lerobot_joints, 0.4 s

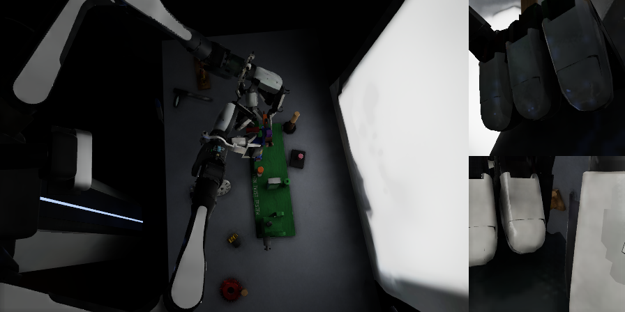R joints -27 -111 82 7 13 -143, 447 188 80, 48 10 -87, -3 -99 -13, 15, tips 34 92 67, 35 51 73, 22 72 5, 35 72 -11, 50 70 -24. L joints 57 -65 88 -4 -42 0, 494 222 90, -3 -99 -15, 100 -3 -2, 10, tips 38 -89 69, 36 -52 70, 19 -71 12, 34 -70 -2, 41 -78 -26. Camera 358 -130 866, 3 29 -96, 99 -11 0
{"right_j1.pos": -27.0, "right_j2.pos": -111.4, "right_j3.pos": 82.0, "right_j4.pos": 6.7, "right_j5.pos": 13.3, "right_j6.pos": -143.4, "right_grip.pos": 15, "right_thumb_x.pos": 34.1, "right_thumb_y.pos": 91.9, "right_thumb_z.pos": 67.4, "right_index_x.pos": 35.1, "right_index_y.pos": 50.7, "right_index_z.pos": 72.7, "right_middle_x.pos": 21.9, "right_middle_y.pos": 72.2, "right_middle_z.pos": 4.6, "right_ring_x.pos": 35.0, "right_ring_y.pos": 72.3, "right_ring_z.pos": -10.7, "right_little_x.pos": 50.5, "right_little_y.pos": 69.7, "right_little_z.pos": -23.7, "left_j1.pos": 57.1, "left_j2.pos": -64.8, "left_j3.pos": 87.6, "left_j4.pos": -4.5, "left_j5.pos": -41.8, "left_j6.pos": 0.4, "left_grip.pos": 10, "left_thumb_x.pos": 37.6, "left_thumb_y.pos": -88.8, "left_thumb_z.pos": 69.0, "left_index_x.pos": 36.4, "left_index_y.pos": -51.7, "left_index_z.pos": 70.0, "left_middle_x.pos": 19.4, "left_middle_y.pos": -70.6, "left_middle_z.pos": 11.9, "left_ring_x.pos": 34.3, "left_ring_y.pos": -70.1, "left_ring_z.pos": -2.3, "left_little_x.pos": 41.0, "left_little_y.pos": -78.0, "left_little_z.pos": -26.3}

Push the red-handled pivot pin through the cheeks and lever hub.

{"right_j1.pos": -26.9, "right_j2.pos": -111.6, "right_j3.pos": 82.6, "right_j4.pos": 4.2, "right_j5.pos": 13.2, "right_j6.pos": -140.8, "right_grip.pos": 0, "right_thumb_x.pos": 34.1, "right_thumb_y.pos": 92.1, "right_thumb_z.pos": 67.5, "right_index_x.pos": 35.1, "right_index_y.pos": 50.4, "right_index_z.pos": 72.8, "right_middle_x.pos": 21.9, "right_middle_y.pos": 72.2, "right_middle_z.pos": 4.6, "right_ring_x.pos": 35.0, "right_ring_y.pos": 72.3, "right_ring_z.pos": -10.7, "right_little_x.pos": 50.5, "right_little_y.pos": 69.7, "right_little_z.pos": -23.8, "left_j1.pos": 57.2, "left_j2.pos": -65.0, "left_j3.pos": 87.8, "left_j4.pos": -4.4, "left_j5.pos": -42.3, "left_j6.pos": 0.2, "left_grip.pos": 0, "left_thumb_x.pos": 37.6, "left_thumb_y.pos": -89.0, "left_thumb_z.pos": 69.1, "left_index_x.pos": 36.4, "left_index_y.pos": -51.6, "left_index_z.pos": 70.1, "left_middle_x.pos": 19.4, "left_middle_y.pos": -70.6, "left_middle_z.pos": 11.9, "left_ring_x.pos": 34.3, "left_ring_y.pos": -70.1, "left_ring_z.pos": -2.3, "left_little_x.pos": 41.0, "left_little_y.pos": -78.0, "left_little_z.pos": -26.3}
